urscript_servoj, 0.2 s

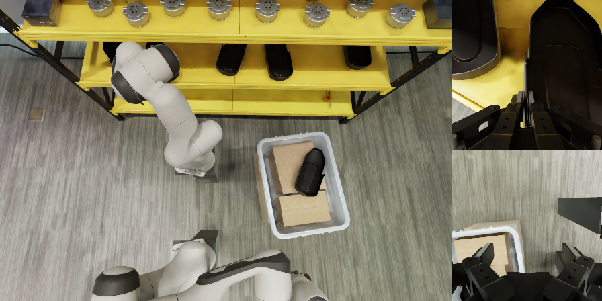R joints -1 -40 1 -152 -1 113 45, 338 -252 711, 0 -2 -100, -100 0 0, 85. L joints 124 22 5 -137 52 193 -86, -280 760 493, -19 46 -87, 90 43 3, 5. Camera 125 4 1648, 0 23 -97, 100 -2 0
servoj([-0.0131, -0.6911, 0.0187, -2.6612, -0.0094, 1.9760, 0.7920]) # right
rq_move(0) # right
servoj([2.1608, 0.3759, 0.0934, -2.3978, 0.9043, 3.3639, -1.5045]) # left
rq_move(239) # left

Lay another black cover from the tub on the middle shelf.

servoj([2.0997, 0.4540, 0.1587, -2.3517, 0.8934, 3.4043, -1.4498]) # left
rq_move(255) # left
